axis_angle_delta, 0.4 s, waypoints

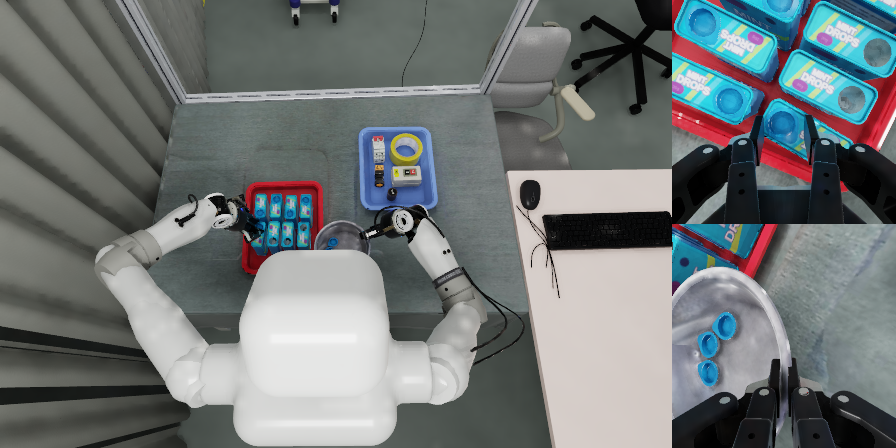R 401 -119 93, 7 57 -82, 48 -74 -48, 8. L 426 207 107, 15 -33 -93, -91 -42 0, 36. Camera -16 -39 1252, 36 1 -93, -1 -100 -1

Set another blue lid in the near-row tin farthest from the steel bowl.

right position: 0.0 0.0 0.0; rotation: 0.92 0.33 -0.21 0.1; gripper: 0.0
left position: 0.4 -0.3 0.4; rotation: -0.56 -0.83 0.03 0.3; gripper: 0.7
